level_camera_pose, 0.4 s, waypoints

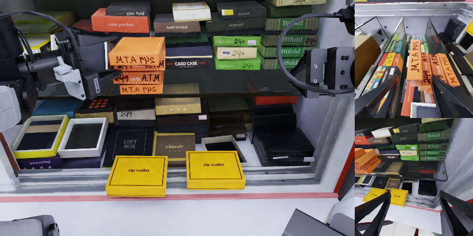R 238 175 416, -21 43 88, 98 8 20, 98. L -125 163 493, 88 -4 48, 3 100 1, 66. Camera 495, 0 52 85, 100 1 0
R559544354479543588598508520098 L469541373588496548503600501066

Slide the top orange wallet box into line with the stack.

L468541365579493561516598489067
